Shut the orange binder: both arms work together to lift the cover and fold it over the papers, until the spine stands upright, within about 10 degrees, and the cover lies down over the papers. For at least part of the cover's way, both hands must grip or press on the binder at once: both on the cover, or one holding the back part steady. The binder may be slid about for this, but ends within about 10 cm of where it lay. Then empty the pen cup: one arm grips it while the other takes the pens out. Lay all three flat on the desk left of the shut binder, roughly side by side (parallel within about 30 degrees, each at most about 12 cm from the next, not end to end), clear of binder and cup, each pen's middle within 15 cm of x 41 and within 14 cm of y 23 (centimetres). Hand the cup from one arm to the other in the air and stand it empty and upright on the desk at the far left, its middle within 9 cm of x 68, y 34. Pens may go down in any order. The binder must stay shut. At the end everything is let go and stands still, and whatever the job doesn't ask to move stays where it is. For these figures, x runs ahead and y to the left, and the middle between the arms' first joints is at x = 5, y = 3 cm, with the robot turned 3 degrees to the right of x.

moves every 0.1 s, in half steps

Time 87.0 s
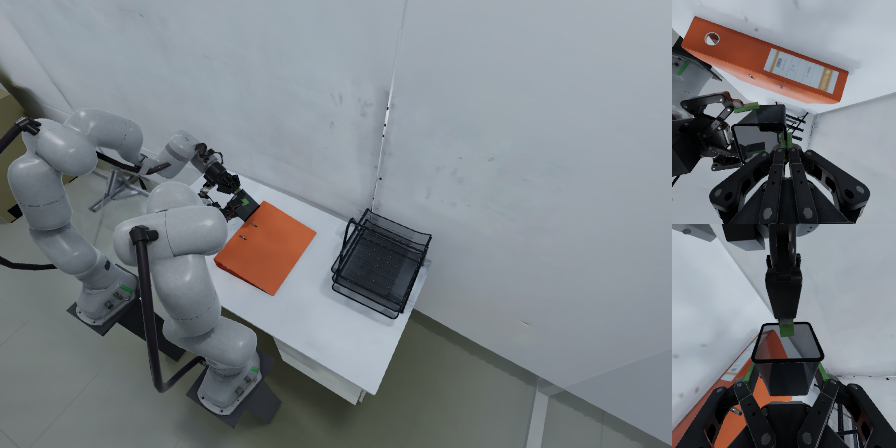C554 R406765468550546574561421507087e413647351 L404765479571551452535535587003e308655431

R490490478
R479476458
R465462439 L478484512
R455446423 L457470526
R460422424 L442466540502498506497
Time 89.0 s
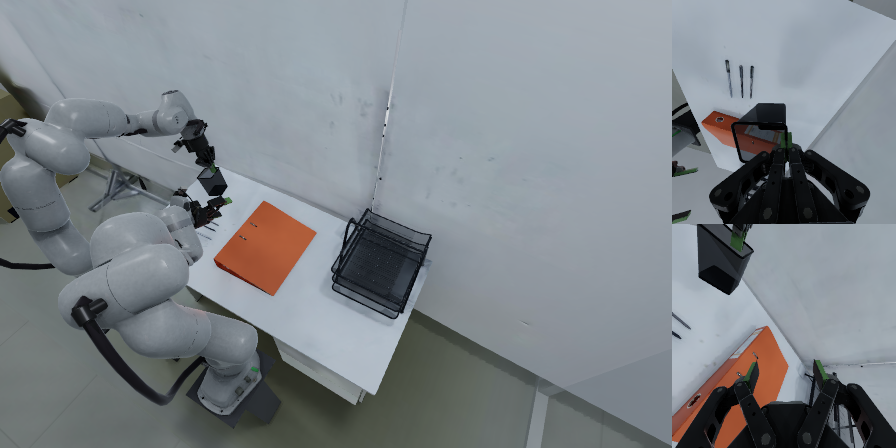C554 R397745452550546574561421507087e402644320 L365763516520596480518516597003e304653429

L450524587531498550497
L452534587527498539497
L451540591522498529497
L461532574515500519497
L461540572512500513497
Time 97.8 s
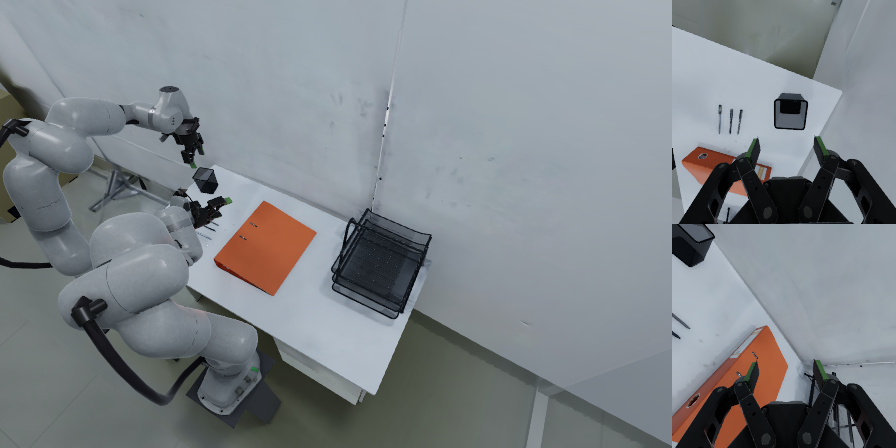C554 R397745452550545574561421507087e402644320 L345764529499600494514506599087e304653430

L501502504
done
